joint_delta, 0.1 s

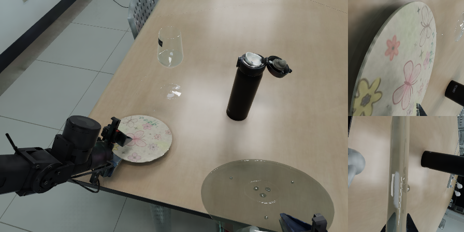R joints 13 22 16 -22 -6 -94, 230 -239 115, 82 29 -49, 46 16 87, 8. L joints -26 93 42 9 0 -89, 371 127 44, 66 -31 -68, 61 -30 73, 44. Camera 67 -56 593, 61 11 -78, 17 -98 0

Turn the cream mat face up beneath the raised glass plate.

R500500500500500500492 L500478473469500499502
